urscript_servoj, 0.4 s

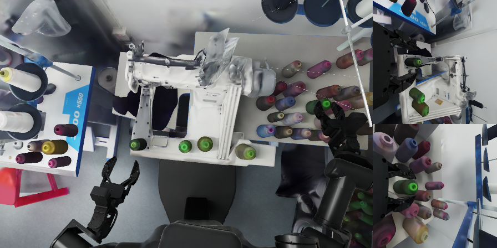R joints 14 -31 -28 -97 -25 38 19, 449 -555 213, 80 -6 -60, -9 -100 -1, 55. L joints 105 42 34 -158 38 -1 21, 210 275 346, 80 -14 -59, -17 -99 0, 75. Camera 296 3 1202, 7 5 -100, 1 -100 -5
servoj([0.2361, -0.5350, -0.4909, -1.6911, -0.4361, 0.6609, 0.3329]) # right
rq_move(123) # right
servoj([1.8322, 0.7322, 0.5908, -2.7634, 0.6600, -0.0230, 0.3580]) # left
rq_move(73) # left

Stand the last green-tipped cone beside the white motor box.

servoj([0.2570, -0.5758, -0.6279, -1.9639, -0.5456, 0.9482, 0.2817]) # right
rq_move(182) # right
rq_move(71) # left
